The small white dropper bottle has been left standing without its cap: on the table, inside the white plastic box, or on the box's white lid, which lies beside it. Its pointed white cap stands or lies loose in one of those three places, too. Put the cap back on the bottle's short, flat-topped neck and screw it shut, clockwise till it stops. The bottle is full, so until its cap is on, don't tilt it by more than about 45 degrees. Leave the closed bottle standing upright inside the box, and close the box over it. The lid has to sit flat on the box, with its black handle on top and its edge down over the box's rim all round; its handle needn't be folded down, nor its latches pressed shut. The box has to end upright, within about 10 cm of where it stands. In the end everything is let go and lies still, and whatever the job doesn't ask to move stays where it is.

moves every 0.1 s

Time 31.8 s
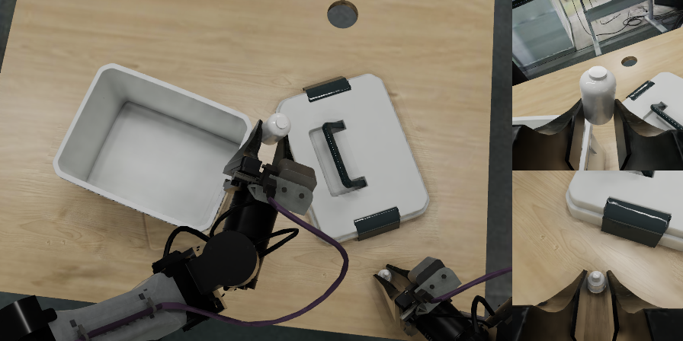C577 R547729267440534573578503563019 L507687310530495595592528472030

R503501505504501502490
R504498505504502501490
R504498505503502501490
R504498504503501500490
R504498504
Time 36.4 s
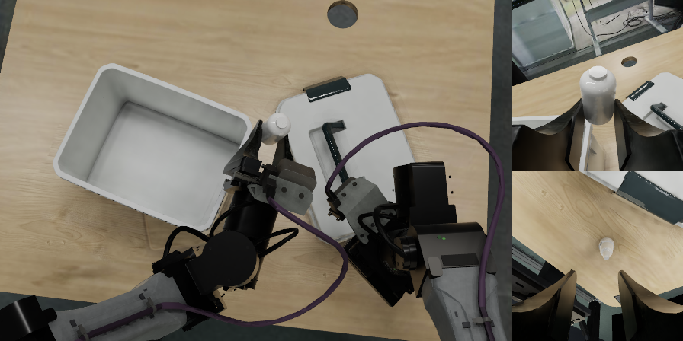C577 R548719266484598509572506569044 L507687310530495595592528472030

R507510507501502492500
R506508508502503493500
R507506507503503494500
R506505507504503494500
R506505507504502494500
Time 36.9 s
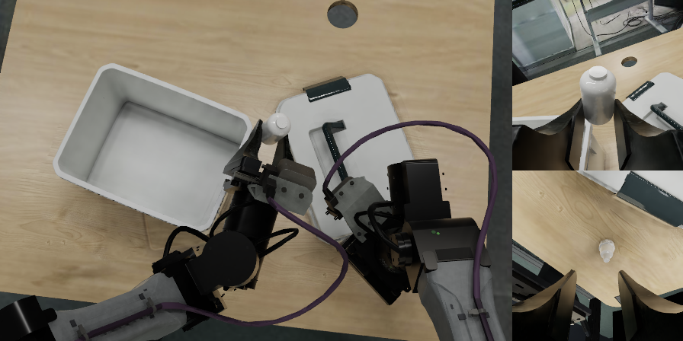C577 R547720266486599507572505569044 L507687310530495595592528472030

R506505507503502494500
R505505505503502495500
R504505502501501497500
R503504500
R501502500
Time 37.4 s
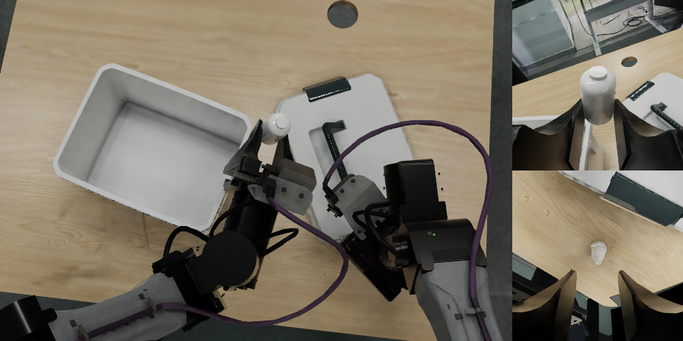C577 R549722268490599510573500568044 L507687310530495595592528472030

hold
hold
hold
hold
R500507498
R500514498
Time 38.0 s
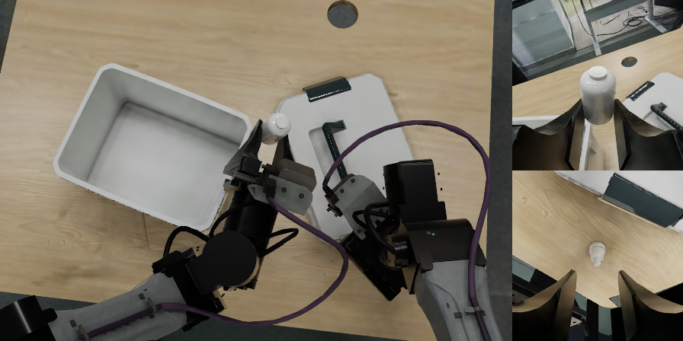C577 R549723268490599510573500568044 L507687310530495595592528472030

R501520499
R501521502
R500519505
R500516507
R500509507503499500500
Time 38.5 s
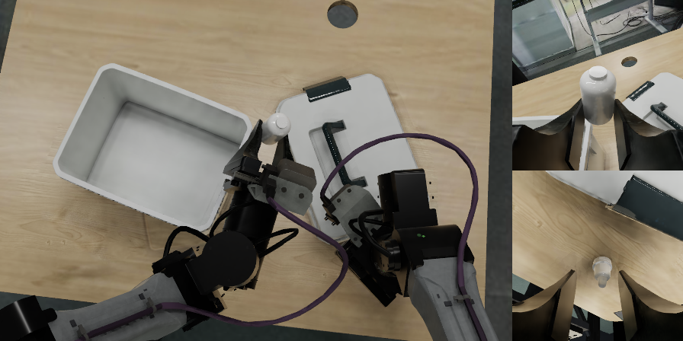C577 R549731266491599507573502568044 L507687310530495595592528472030

R500504507
R500500506
R500500504
R500500502501500500491
R501500502501500500491
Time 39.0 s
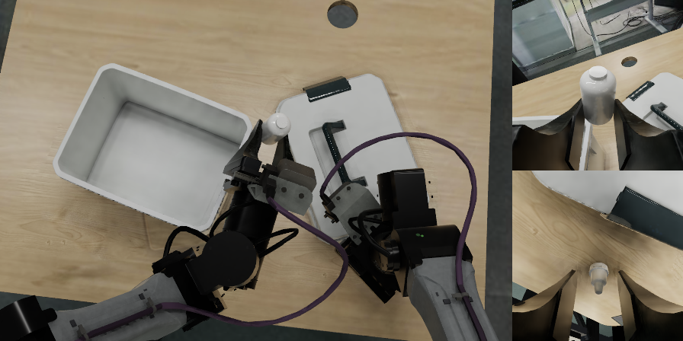C577 R549732267491599510573500568040 L507687310530495595592528472030

R501500501500500500493
hold
hold
hold
R500499500500499500463
R500499500500499500463
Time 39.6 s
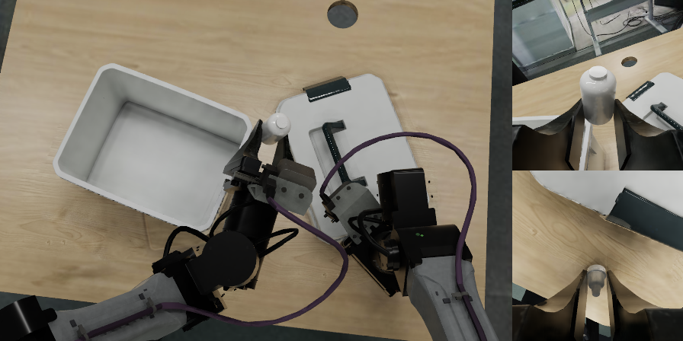C577 R549732267491599510573500568020 L507687310530495595592528472030

R500499500500499500481
R500499500500500500482
R500499500500500500482
R500499500500500500482
R500488501501498501490
R501476502502496502490
R504464511505493504490
R507455521508491507490
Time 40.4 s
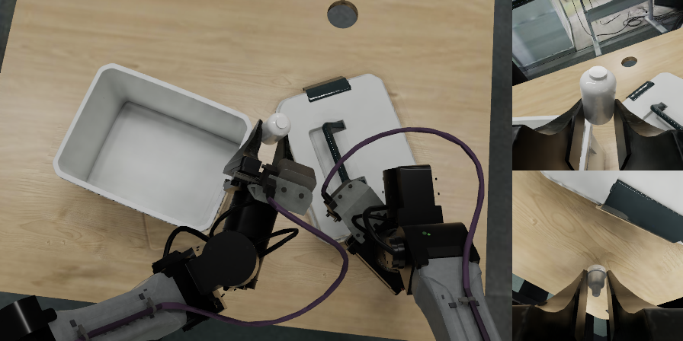C577 R551727269490599512571499571019 L507687310530495595592528472030

R507457522507489509490
R504461523506487511490
R500465524506486512490
R499466529506485513490
R496477520504488511490
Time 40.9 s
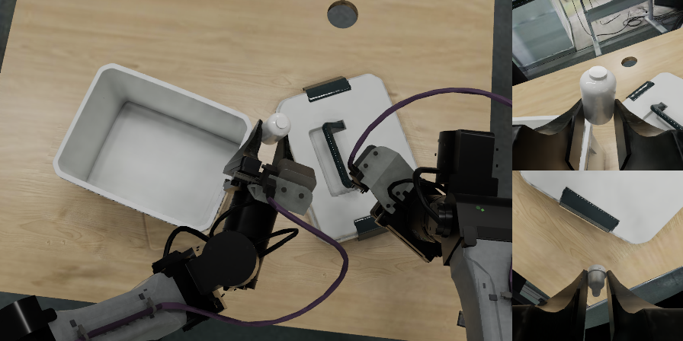C577 R556713281480596521562496578019 L507687310530495595592528472030

R493478521504488511490
R491476524505487512490
R491471532507487513490
R489468535508486514490
R484468533508484514490
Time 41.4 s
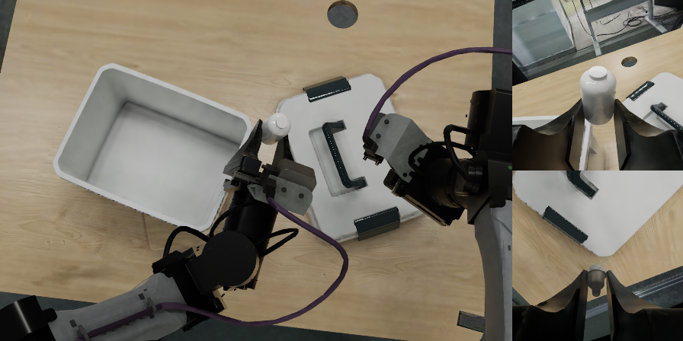C577 R556704293468591525551495586019 L507687310530495595592528472030

R482470529507484513490
R479469526507484512490 L508500505503499504490
R476467524507483512490 L515499510507499508490
R476469521507484511490 L519500513508499509490
R471468518506483510490 L525498515510499511490
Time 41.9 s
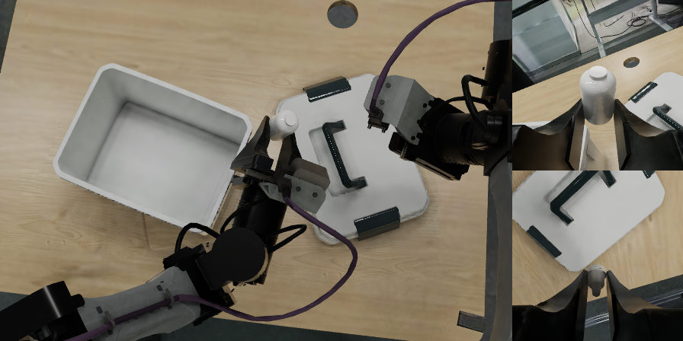C577 R552694306456585528535488593019 L510689312530493595590535474030

R466467514505481509490 L526492516512500511490
R464468512505482508490 L525490515512500510490
R462467507505482507490 L518492510509500507490
R462467502504482505490 L512493505506500504490
R461466501503482504490 L509495502503501502490
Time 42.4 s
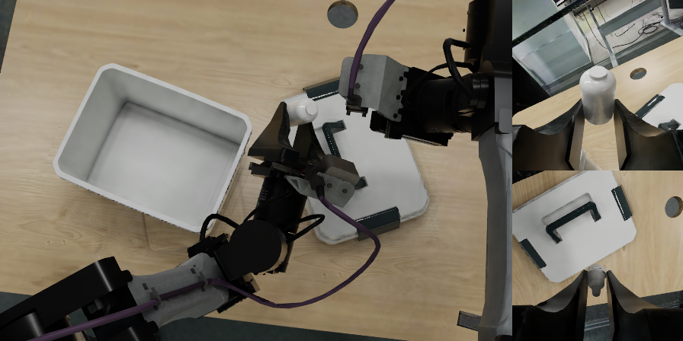C577 R542682313448582525514479597019 L515687316529486595587545479030

R461468497503483503490 L509498501
R465473492501486502490 L509500501
R469478489500488502490 L509500501
R474482490499491502490 L508501502
R480486492499492501490 L505503501
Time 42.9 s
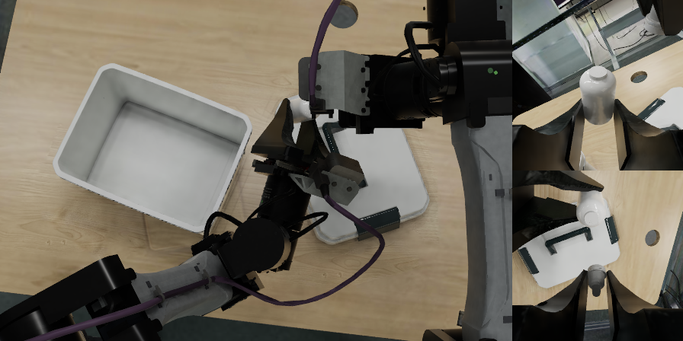C577 R530672313446581521498474597019 L516686317529485594587545480030

R485490493499495501490 L503503500
R486494494499495501490 L502501500
R487496494499496500490 L502500499
R487496496500496500490 L502500499
R487496497500496500490 L502500499
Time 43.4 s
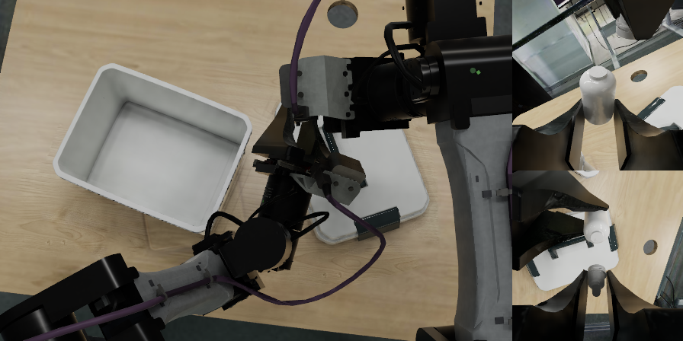C577 R526671311445582518492474596019 L516687317529486595587546480030

R488496498500497500490
R488496498501497500490
R490496498
R493497499
R496497500
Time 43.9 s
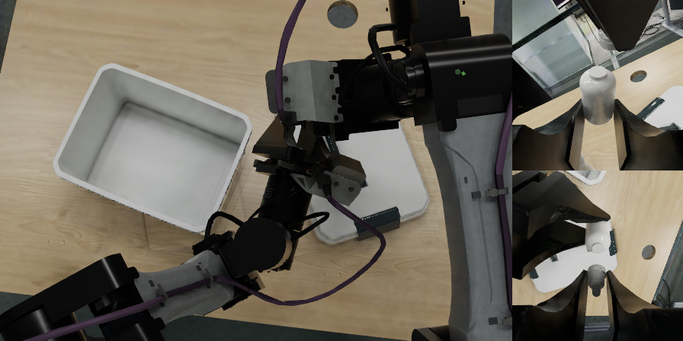C577 R523671311446582516489474596019 L516686317530486594586546480030

R497496500
R496497500
R496496500
R496496500
R497497500
R498498500
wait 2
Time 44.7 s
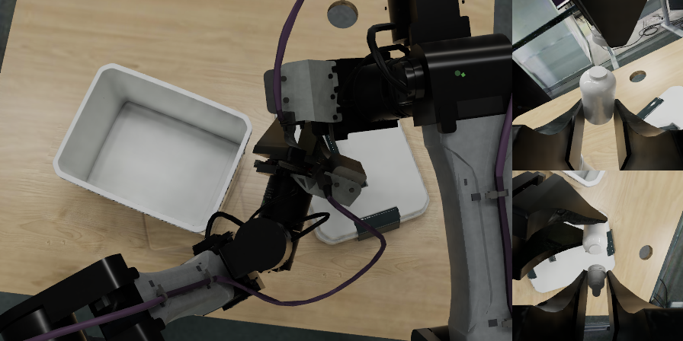C577 R523669311445582517489472595019 L516686317530486594586546480030

hold
R499501499
R499501499
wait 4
R496503499498499501490
R492505499497498501490
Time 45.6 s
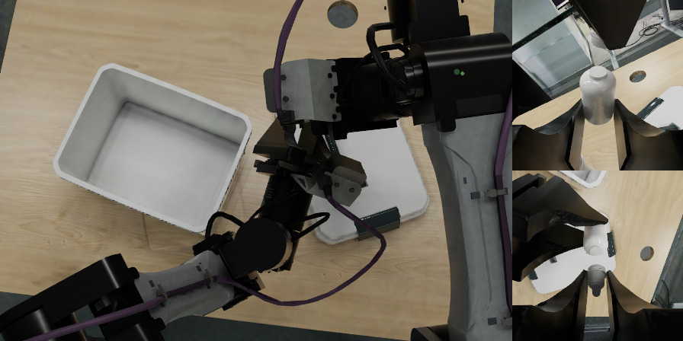C577 R522670311445582516489474596019 L516686317530485594586546480030

R491508499497498501490
R491508499497499500490
R494507499
R495509501
R497510502
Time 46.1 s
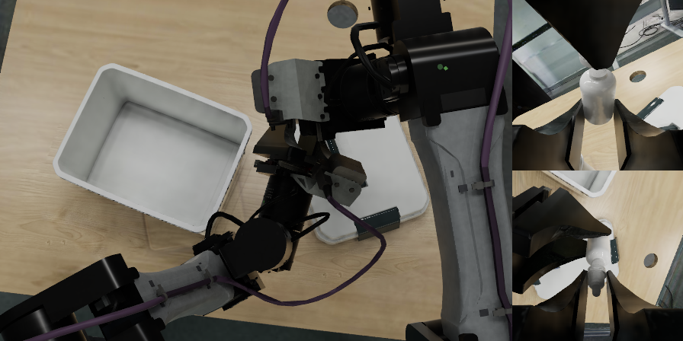C577 R519671310444582513488477596019 L516686317530485594586546480030

R497512503
R497513503
R497512505
R495514504
R494515503 L500497500
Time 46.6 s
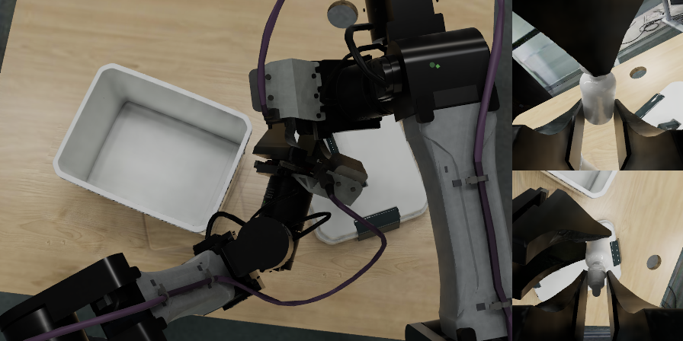C577 R519675311445582513489478597019 L516688317530488595586548480030

R495512501 L500495500
R494506500 L501494500502501498490
R496504499 L501494500
R496504498 L501494500
R496504498490519504490 L501494500
R497504499480540507490 L501495500
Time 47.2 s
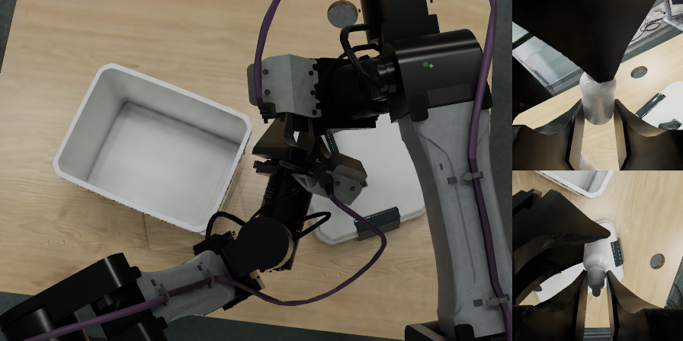C577 R518676312445582514498481598019 L516688317529487595586548480030

R497504499471557509490 L502495500
R498503498467566510490 L502495500
R499503498464571511490 L502495500
R500504498462574512490 L502495499
R500505497461575513490 L502496499
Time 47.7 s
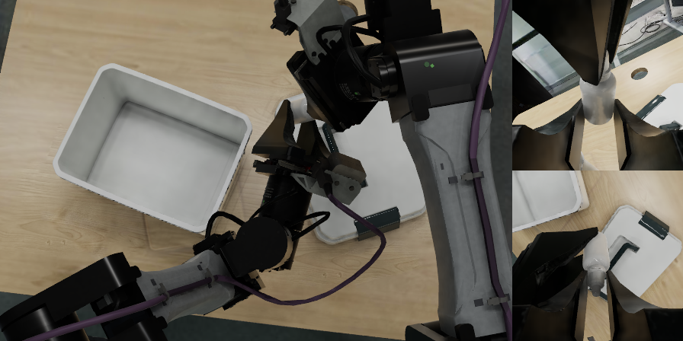C577 R518676314450582527568517571019 L516688317529486595586547480030

R500505496460576514490 L502497499
R499506496459576514490 L501498499
R499507495459577514490
R498508495458577514490
R498509495457579514490
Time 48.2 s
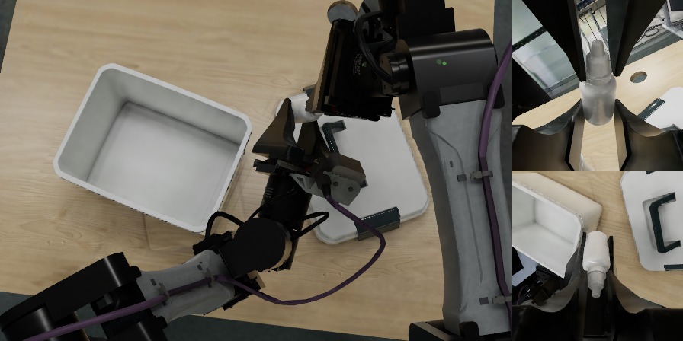C577 R520675314463587531589543484020 L516686317529485594587545480030

R497509495456581515490
R497509494456581515490 L501503500
R496509494456581516490 L501504500
R495509495456580516490 L501505500499500503490
R494509495456581516490 L501505500498500503490
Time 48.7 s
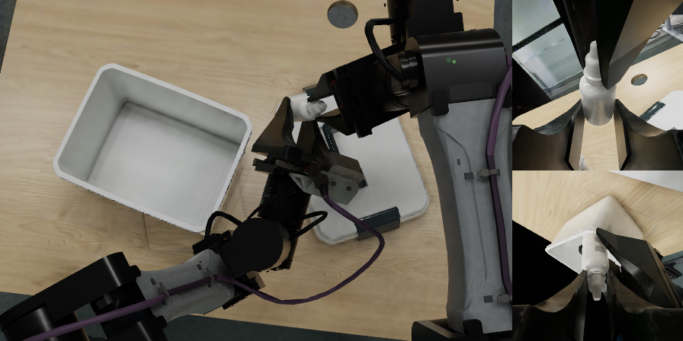C577 R521676313472593521529530409020 L516685317529483594588544481031

R494508495457581516490 L502505499498500503490
R494508497467562512490 L502506499498500504490
R495508498477541509490 L502505499499500504490
R497500498486524506490 L501503499
R500493497491514505490 L501502499
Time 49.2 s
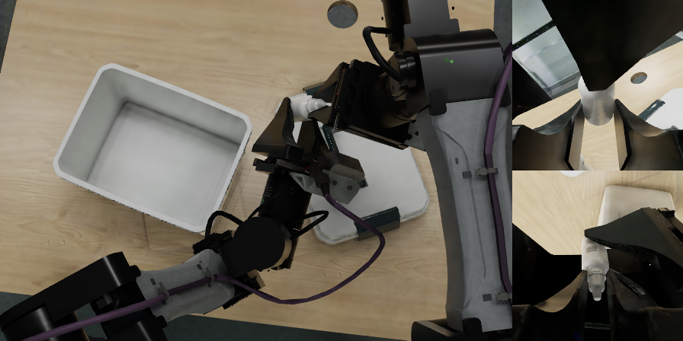C577 R521677312471595511472503404020 L516686317529485594587545480031

R501490497494508504490 L501502499
R502488497496505504490 L500502499
R501490497496504504490 L499505499
R499492497497504504490 L498506499
R499493498497504504490 L497507500
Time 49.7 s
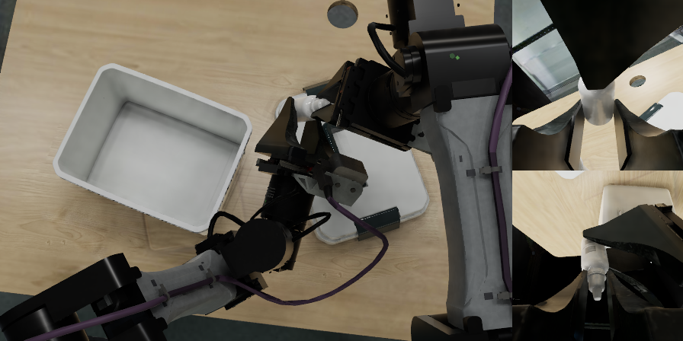C577 R522676311471595509470500405020 L517685317530483594587544480031

R499493499498504504490 L497507501
R499493499498504504490 L497507500
R498493499498503504490 L497507500
R498494498498503504490 L497507500
R497494498499502503490 L497508500
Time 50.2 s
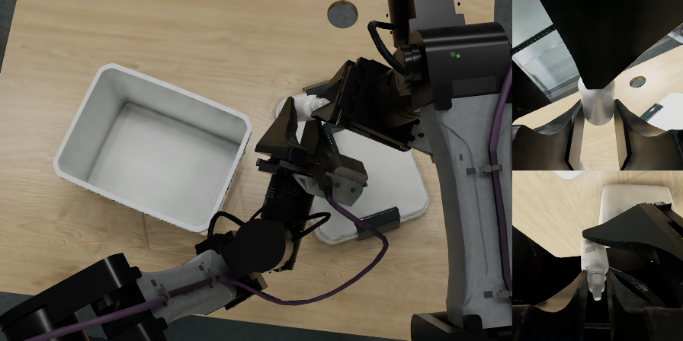C577 R522675311471595509468499405020 L517684317530483594587544481031

R497495498499501503490 L497508500498500502490
R497495498 L497508501498500502490
R497496499 L497508501498499502490
R497496499 L497509501498499502490
R497496499 L497509501498499502490
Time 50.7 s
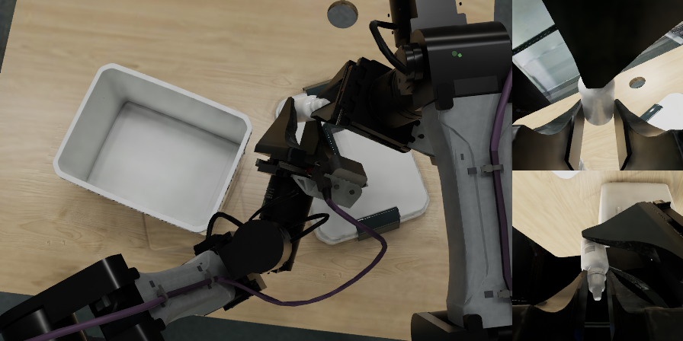C577 R522675311470595508467497406020 L517684316530482594587544480031

R498496500 L498508501498499502490
R498497500 L498508502498499502490
R498497500 L498507502498499502490
R498497500 L498507502498499502490
R499497500 L498507502
R499497500 L498507502498499502490
R499497500 L498507502498499502490
R498497500 L498508502498499502490
R499498500 L498508502498499502490
R499498500 L498508502498499502490
R500498500 L498508502497499502490
L498508502497499502490
L498508502497499502490
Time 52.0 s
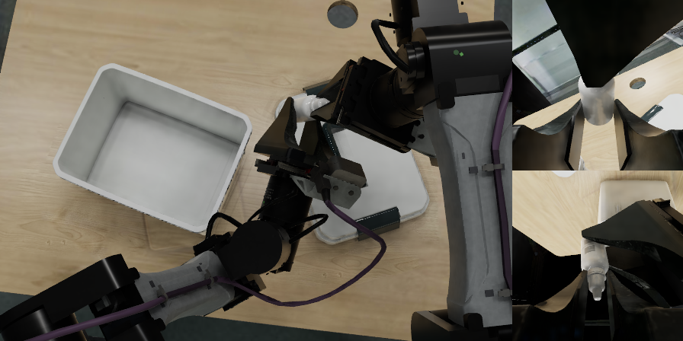C577 R522675311469595507466496406020 L517684316530482593587544480031

L498508502497499502490
L498509502497499502490
L498509502497499502490
L499509502497499502490
L498509502497499502490
L498509502497499502490
L498509502497499502526
L499509502497499502526
L498509502497499502524
R505503501501500496490 L500498502500499497500
R505504501501500496490 L500495502501499495500
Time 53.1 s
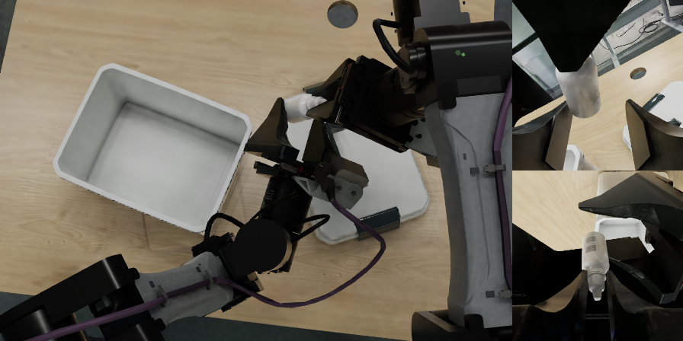C577 R521673311465593508466495406020 L516688316531487594584549479057

R505503501501500496490 L501495501501499495500
R505504501501500496490 L501495501501499495500
R505504501501500496490 L497494489501499495500
R504503501501500497490 L493492476501499495500
R501508502500500497490 L485489465501499496500
R499513503 L478481459501499494500
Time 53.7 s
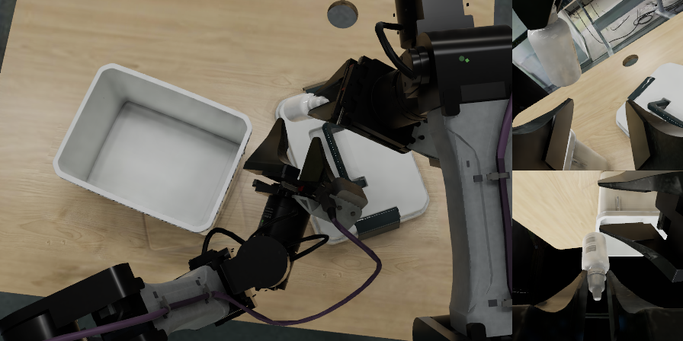C577 R521672311466593510467498406020 L516693309535492593581553474057

R499516503498500497490 L464465471502496491500
R501517502497500497490 L454460482501495490500
R503515502497501497490 L450464489500495491500
R504514502497501497490 L449471492499496493500
R504514501497501497490 L449477494498496494500
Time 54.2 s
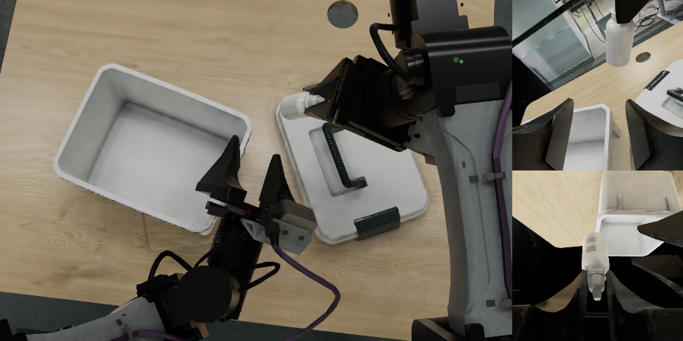C577 R520672311466593511467499405020 L500682302532491594585547476057

R504514501497501497490 L451480494497497495500
R504512501497501497490 L468485495498500496500
R499510501499496496490 L470487495498501496500
R494511501501491495490 L468490495497501497500
R490512500502487494490 L459486493496501495500
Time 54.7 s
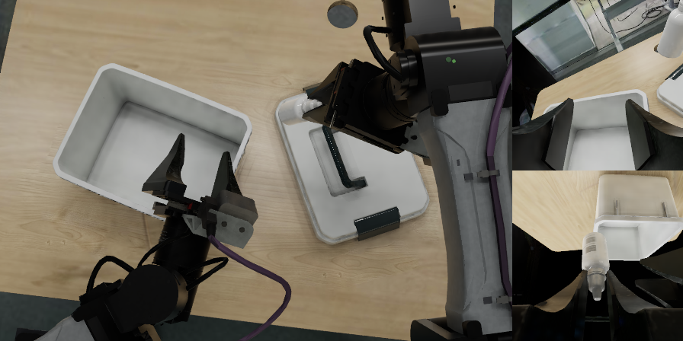C577 R519674310467594509471499404020 L484677301528495596587543477057

R492512501501489495490 L470484494498501494500
R491512504502488495490 L472487493497502494500
R490512506504487495490 L472487493495502493500
R486513507506485495490 L463481493495501491500
R489511507505488496490 L473472492499502489500
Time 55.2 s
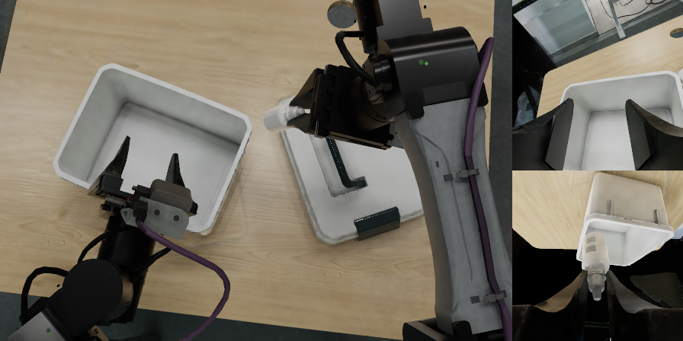C577 R514675309470595509485505401020 L468676300524502597590536477057

R488511508506488496490 L476469491499503488500
R488512508507488496490 L475472491497504489500
R484514507508486496490 L466471490495503488500
R488514506506489496490 L477470489499504489500
R487513506507489496490 L484469487499507488500
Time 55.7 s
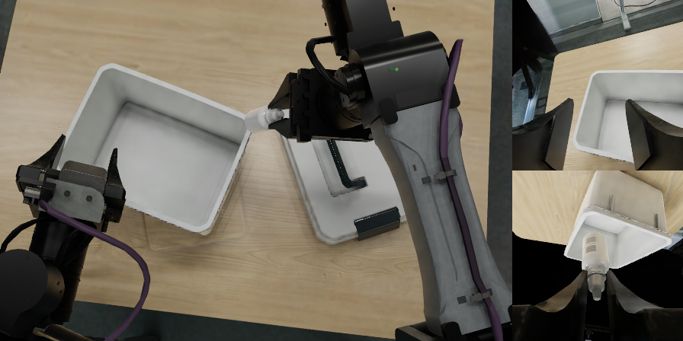C577 R508677310470595512499513401020 L453671299519510598595524479057

R486512506509488496490 L485472486497509489500
R482512505511487495490 L472466486497506488500
R475514504514484494490 L475461485498508488500
R471513504517482493490 L485466486497513489500
R468516503518481491490 L503475490500516493500
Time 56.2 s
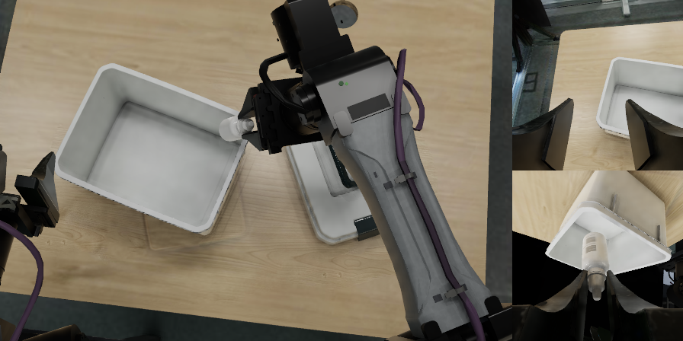C577 R498684309473595516519522404020 L435666296513521597599506486057

R467518503518481490490 L516479493504517498500
R478512506515486492490 L524481495507516502500
R481516506513487490490 L516477496509511505500
R480522505511486487490 L509476498510506507500
R486522506508489488490 L505475499510504508500
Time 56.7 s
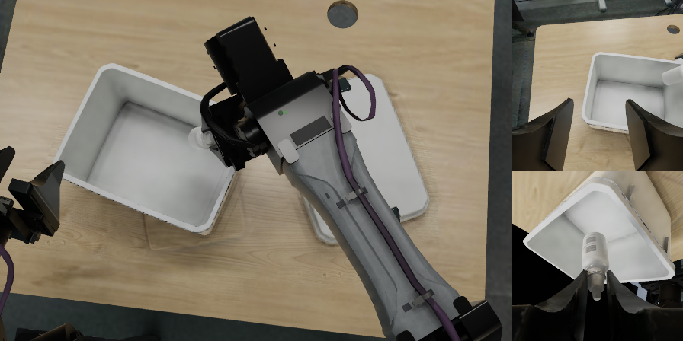C577 R487688306478594525541532415020 L439666295526523594596498474057

R483531502505486485490 L502477499510503508500
R484537503503485483490 L501481499508502506500
R483539502502482481490 L500487500506501504500
R482534500502480481490 L499492501504500503500
R487529499500479481490 L498496502
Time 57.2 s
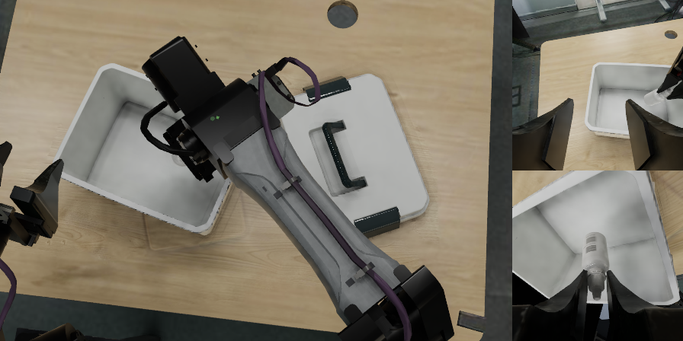C577 R478699304488596523563526427020 L440661294528517594595506470057

R493527498499479480490 L498498501
R499527495496478480490 L498500501
R503528492494478479490 L498501500
R506528491492478480490 L498502500
R508528491490478481490 L498502500
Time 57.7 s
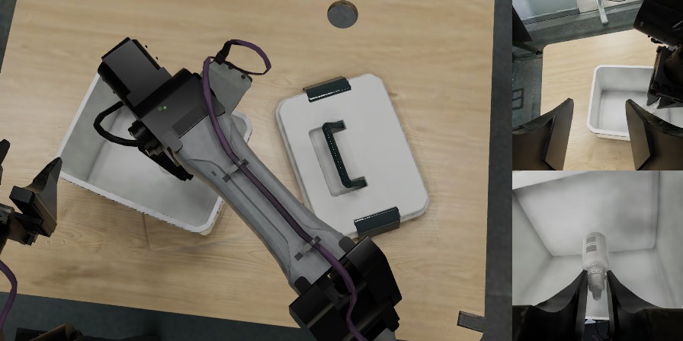C577 R472705304497598518582513445020 L440660295528516595595507471057

R511530492492484484490 L499502500
R513530493494489487490 L499502500
R513528494496494490490 L499502500
R512527496496496491490 L499502500
R508524499498497493490 L499502500
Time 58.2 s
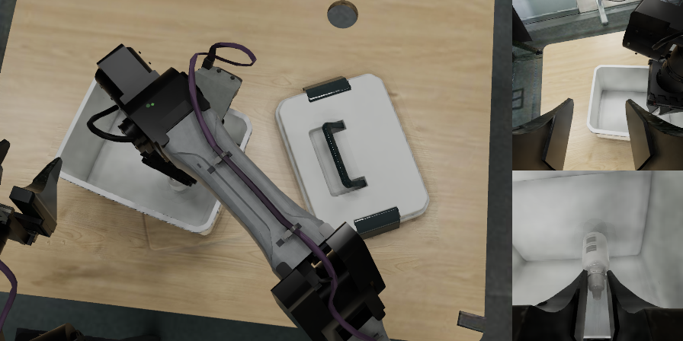C577 R474711301503599512588503453020 L440660295528516595595507471057

R505522502500498495490 L499502500
R505524502500498495490 L499502500
R505522502500498495490 L499502500
R504519503501498496490
R504515503501498496490
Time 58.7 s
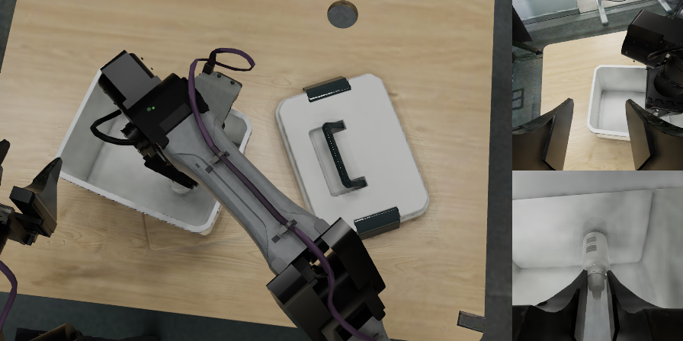C577 R474716301504599512588502453020 L440660295528516595595507471057

R505513502500499496490
R504509503501499496490
R504509502500499496490
R505509502500499496490
R505509502500499496490
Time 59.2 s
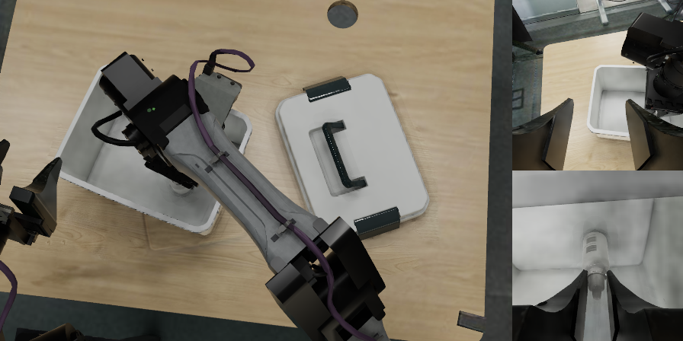C577 R474717301504599512588502453020 L440660295528516595595507471057

R505508502500499496490
R504508501500499496490
R503508500499499497490
R502507500
R501504499
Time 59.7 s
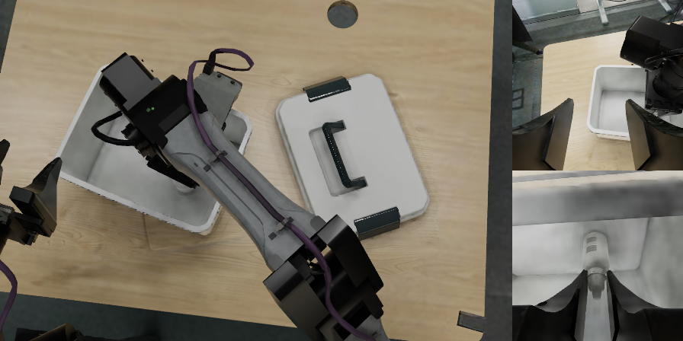C577 R475718302506599513589500454020 L440660295528516595595507471057

R501503499
R501503499
R501503499
R501503499
R501503499
R501503499
R501503499
R501502499
R501502499
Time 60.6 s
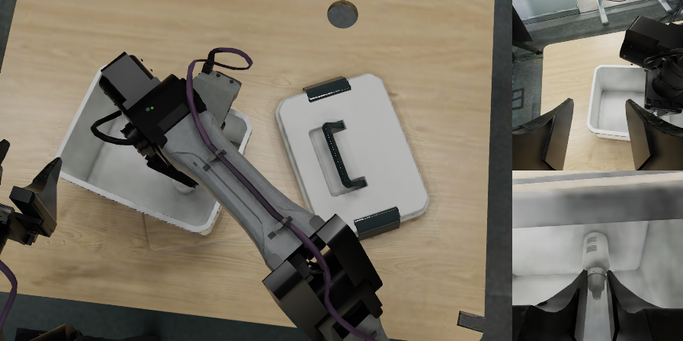C577 R475718302506599513589500455020 L440660295528516595595507471057

R501502499
R501502498499500499526
R501502498499500499526
R501502498499500499523
hold
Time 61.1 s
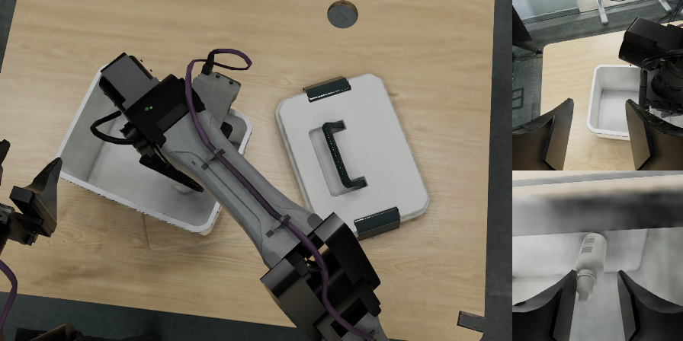C577 R475719302507599512589500455043 L440661295528516595595507471057

hold
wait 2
R501487500
R501474500
R501461500
R501449500503500501500
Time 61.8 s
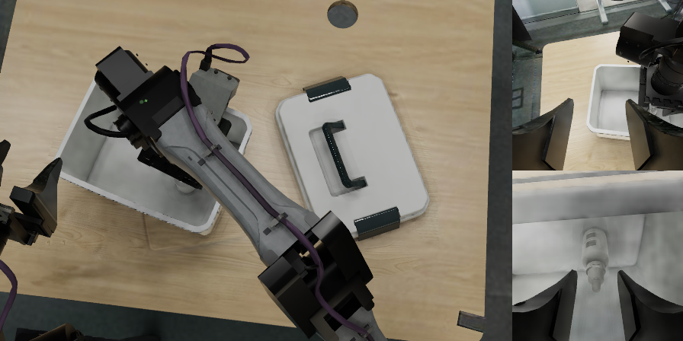C577 R475715302509599510589497455043 L440661295528517595595507471057

R505441496509496500500
R510441490513491497500
R516444487517487494500
R519436489522485496500
R526435493525484498500
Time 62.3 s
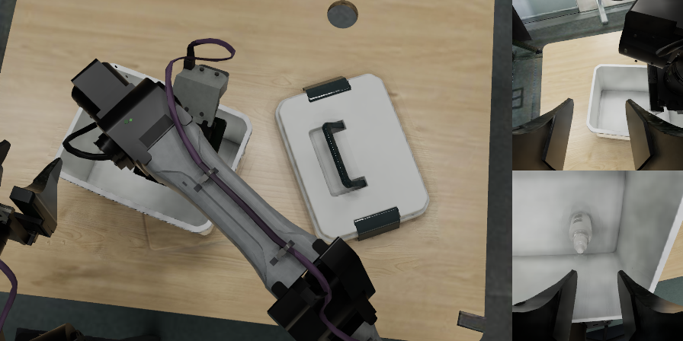C577 R479703297517596522594491466043 L440661295528517595595507471057

R529439500526483499500
R530450508527482500500
R530457513527482500500
R533465517525481500500
R533468522524481500500
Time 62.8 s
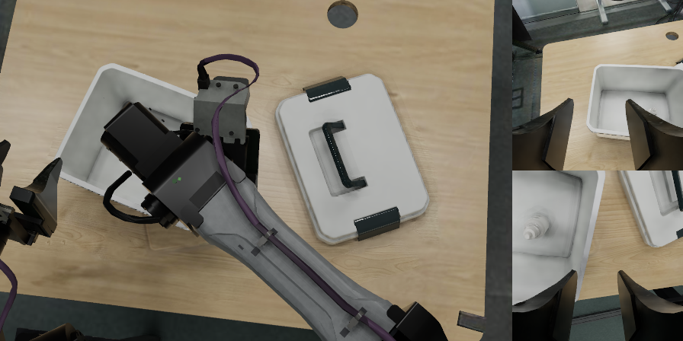C577 R495695293521588543598483487043 L440661295528517595595507471057

R524470523522485502500
R525475528520487501500
R527479530520487500500
R527482528518488499500
R527483530519487497500
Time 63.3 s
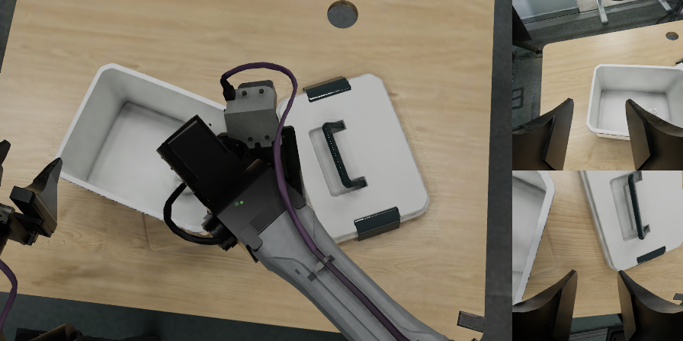C577 R509698296522582553596472503043 L440661295528517595595507471057

R524484533521485496500
R517483529519488498500
R514484531521487498500
R511484534523485498500
R512488533525483497500
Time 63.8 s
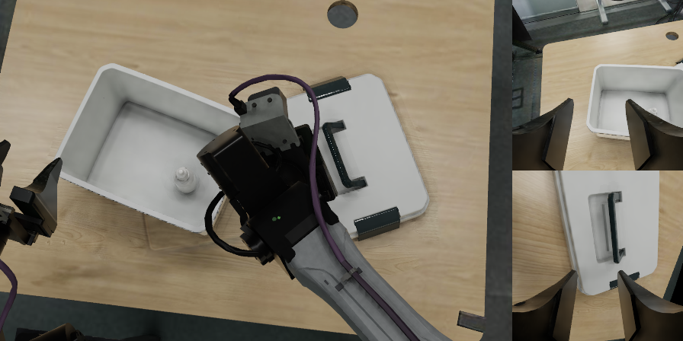C577 R520706300523575562589458518043 L440661295528517595595507471057

R508486535527481497500
R501483536529480499500
R497479536530481502500
R493473534528485505500
R491469532526489508500
